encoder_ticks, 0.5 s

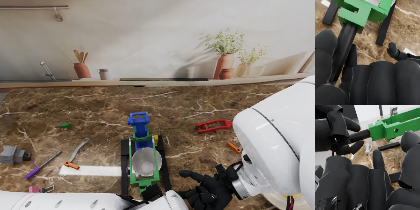R joints -6 -103 -119 -77 -177 25 81, 349 -69 101, 51 86 3, 71 -43 56, 40, tips -3 -122 203, 10 -170 195, -25 -133 94, -8 -135 88, 8 -125 80. L joints 41 -70 1 -112 68 -58 -71, 291 16 97, 41 70 -59, 11 -68 -72, 22, tips -6 133 198, 3 159 188, -23 131 94, -13 128 84, 4 124 76. Camera 160 -10 625, 69 0 -73, 0 -100 0
1976,878,699,1169,33,2329,2973,40,-3,-122,203,10,-170,195,-25,-133,94,-8,-135,88,8,-125,80,2518,1248,2058,771,2823,1386,1237,22,-6,133,198,3,159,188,-23,131,94,-13,128,84,4,124,76

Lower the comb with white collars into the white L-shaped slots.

1976,878,699,1169,33,2329,2973,42,-2,-122,203,11,-169,194,-25,-133,94,-8,-135,88,8,-125,80,2475,1228,2073,774,2770,1409,1221,33,-10,129,200,0,164,191,-23,131,94,-13,128,84,4,124,76
